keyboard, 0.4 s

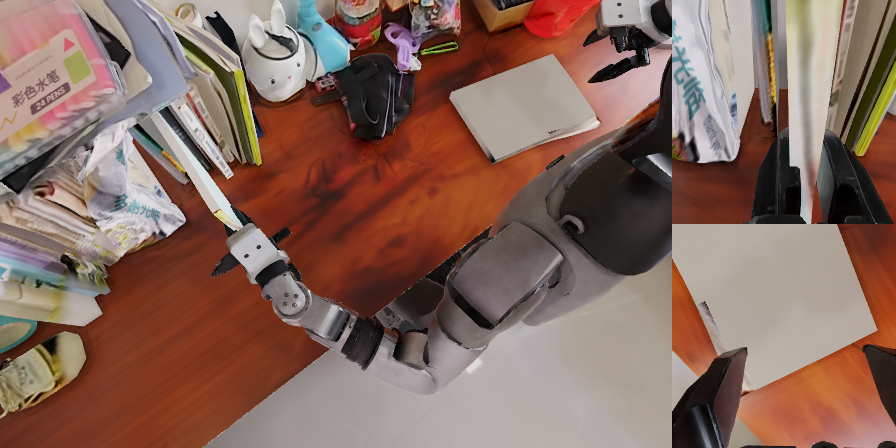R 439 577 485, -33 94 11, 3 -11 99, 67. L -162 582 206, -58 7 81, 81 -2 59, 9. Camera 701, 0 95 31, 100 0 0

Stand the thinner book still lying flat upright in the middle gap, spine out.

R> f1 s3 k1 x1 L> d12 f2 s14 k1 l1 x9
